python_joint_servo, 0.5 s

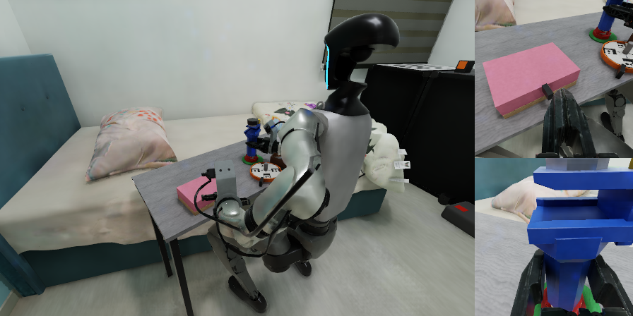R joints -13 -22 23 -9 16 10 -4, 358 -29 182, 91 41 -1, 41 -91 1, 41. L joints 54 54 -5 -6 -52 -46 -32, 137 253 190, 87 -41 -27, -42 -91 0, 0. Camera -272 501 563, 70 -51 -49, -59 -81 0
right.servo_j([-0.226, -0.384, 0.397, -0.152, 0.273, 0.166, -0.069])
right.gripper.move(0.041)
left.servo_j([0.945, 0.946, -0.089, -0.103, -0.911, -0.804, -0.565])
left.gripper.move(0.000)

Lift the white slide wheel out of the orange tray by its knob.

right.servo_j([-0.211, -0.387, 0.387, -0.151, 0.267, 0.153, -0.084])
right.gripper.move(0.076)
left.servo_j([0.830, 0.861, -0.154, 0.023, -0.866, -0.807, -0.597])
